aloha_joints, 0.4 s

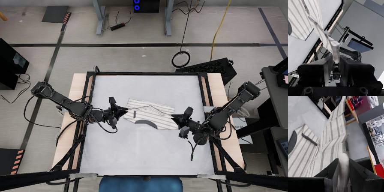R joints 40 72 50 -23 66 -20, -62 -140 258, 51 81 -29, 53 -3 85, 12. L joints -25 62 41 -6 -43 43, -27 122 260, 34 -89 -31, 55 -8 83, 12. Camera -295 19 1035, 42 0 -91, 1 -100 0
[-0.429, 1.077, 0.718, -0.096, -0.749, 0.756, 0.15, 0.705, 1.261, 0.865, -0.398, 1.155, -0.342, 0.15]

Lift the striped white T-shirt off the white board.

[-0.679, 1.215, 1.137, -0.462, -1.073, 0.733, 0.00, 0.817, 1.372, 1.284, -0.785, 1.280, -0.385, 0.00]
